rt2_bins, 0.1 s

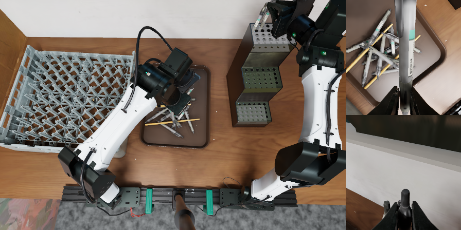R 535 -257 425, 87 46 -18, 47 -88 1, 11. L 298 9 257, 18 -27 -95, -66 -74 9, 10. Camera 24 19 906, 34 1 -94, 2 -100 -1

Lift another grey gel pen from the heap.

0 128 127 126 128 129 126 255 127 128 128 128 128 128 255
